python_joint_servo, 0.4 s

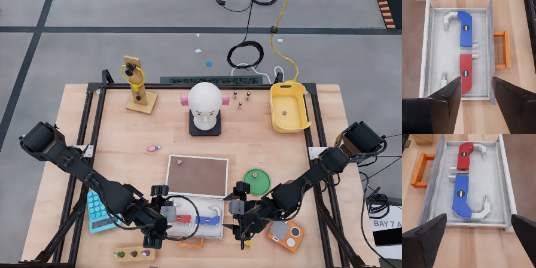R joints 35 100 49 -3 26 30, -170 -89 70, 5 70 -72, 100 -6 1, 78. L joints -34 102 73 -37 -13 -28, -202 95 120, -3 -46 -89, -100 6 0, 35. Camera -308 -17 1031, 40 2 -91, 1 -100 -1
right.servo_j([0.615, 1.742, 0.864, -0.051, 0.455, 0.526])
right.gripper.move(0.078)
left.servo_j([-0.591, 1.783, 1.280, -0.646, -0.235, -0.487])
left.gripper.move(0.035)

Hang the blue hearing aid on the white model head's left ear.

right.servo_j([0.639, 1.782, 0.861, -0.009, 0.478, 0.551])
right.gripper.move(0.079)
left.gripper.move(0.036)
